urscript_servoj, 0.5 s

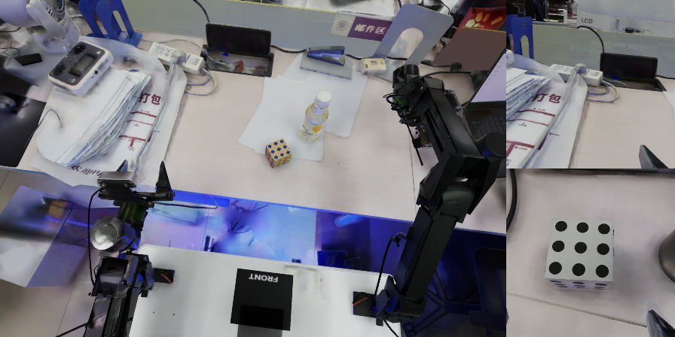R joints 1 134 117 -63 43 75, 494 -419 87, 13 -68 -72, -98 -19 1, 88. L joints 1 0 2 -1 -3 -4, 246 314 176, 100 6 -4, 6 -100 7, 88. Camera 22 41 785, 37 2 -93, 11 -99 2
servoj([0.0237, 2.3406, 2.0448, -1.0916, 0.7543, 1.3109]) # right
rq_move(0) # right
servoj([0.0133, 0.0068, 0.0302, -0.0255, -0.0485, -0.0638]) # left
rq_move(0) # left

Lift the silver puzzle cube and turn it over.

servoj([0.0143, 2.4601, 2.2414, -1.2355, 0.7783, 1.3971]) # right
